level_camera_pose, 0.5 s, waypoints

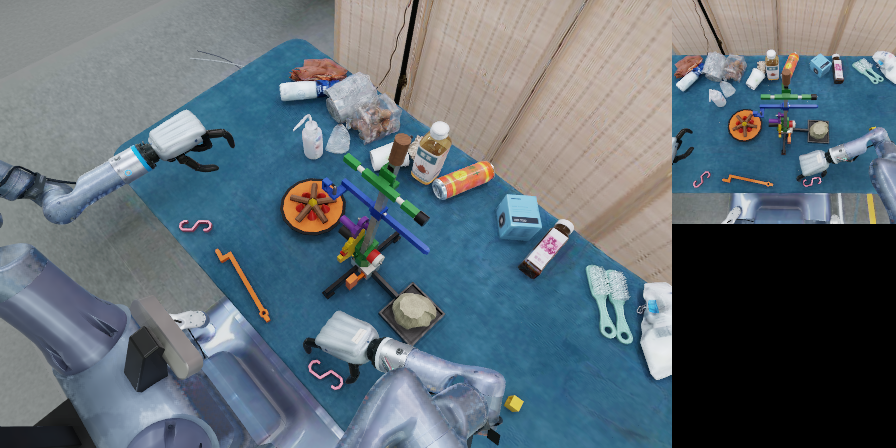R -11 814 107, -30 84 -44, -83 -1 56, 88, tips -13 80 136, -21 152 144, -24 79 88, -41 80 80, -57 82 66. L -249 680 520, 66 75 -2, 63 -54 56, 54, tips 2 92 128, 19 135 151, 19 78 80, 37 82 73, 54 83 64. Camera 850, 0 89 46, 100 0 0
R497704277470584456417499556088t500500500i500500500m500500500r500500500l500500500 L438670380566575498563446556054t500500500i500500500m500500500r500500500l500500500

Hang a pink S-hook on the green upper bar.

R496709273470584454417500556096 L438670380566575498563446556061t500501499
